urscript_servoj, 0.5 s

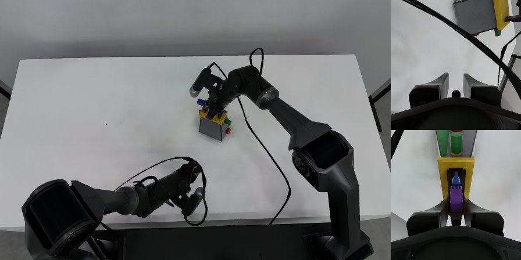R joints 23 132 -107 14 54 -38, 430 2 160, 16 33 -93, -88 48 2, 21. L joints -50 99 -22 -2 -30 92, 220 51 132, 48 -56 -67, 45 -50 74, 21. Camera 20 38 954, 38 2 -93, -1 -100 -2
servoj([0.4046, 2.2972, -1.8743, 0.2512, 0.9387, -0.6625]) # right
rq_move(201) # right
servoj([-0.8754, 1.7337, -0.3819, -0.0267, -0.5213, 1.6127]) # left
rq_move(202) # left

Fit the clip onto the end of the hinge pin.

servoj([0.4463, 2.2100, -1.8069, 0.1832, 0.8387, -0.4382]) # right
rq_move(255) # right
servoj([-0.8734, 1.7410, -0.3088, -0.0342, -0.4742, 1.6160]) # left
